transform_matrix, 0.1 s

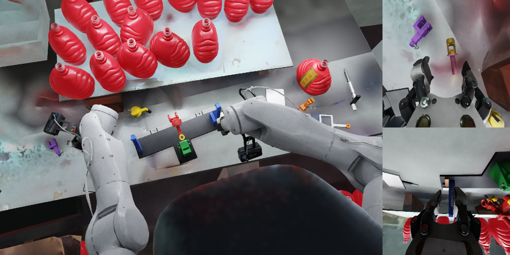R 447 -163 97, 24 2 -97, -11 99 -1, 23. L 565 325 25, 28 47 -84, 86 -51 0, 72. Camera 163 35 1042, 31 -8 -95, -26 -97 0
right matrix: -0.965 -0.106 0.242 0.447 -0.104 0.994 0.021 -0.163 -0.242 -0.005 -0.970 0.097; gripper: 0.023
left matrix: 0.422 0.863 0.278 0.565 0.723 -0.505 0.471 0.325 0.547 0.003 -0.837 0.025; gripper: 0.072

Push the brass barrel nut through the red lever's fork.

right gripper: 0.024
left matrix: 0.423 0.864 0.273 0.566 0.725 -0.503 0.470 0.328 0.544 -0.001 -0.839 0.017; gripper: 0.073
